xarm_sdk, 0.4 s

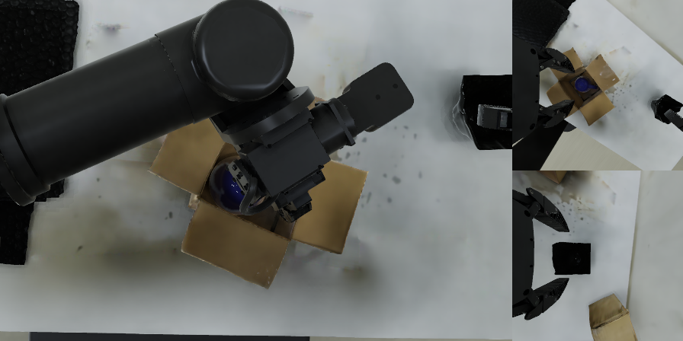R 362 -369 120, 29 4 -96, 13 -99 0, 105. L 236 6 185, 4 -18 -98, -81 -58 7, 69. Camera 134 212 925, 13 -25 -96, 5 -96 26
right.set_servo_cartesian([361.8, -368.7, 120.0, -179.8, -16.8, 7.3])
right.set_gripper_position(850)
left.set_servo_cartesian([235.7, 6.1, 184.8, 175.9, -9.6, -53.7])
left.set_gripper_position(557)

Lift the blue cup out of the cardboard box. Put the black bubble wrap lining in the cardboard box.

right.set_servo_cartesian([369.0, -375.4, 115.2, -180.0, -15.0, 7.4])
left.set_servo_cartesian([237.5, -4.5, 175.1, 179.9, -0.1, -59.8])
left.set_gripper_position(548)
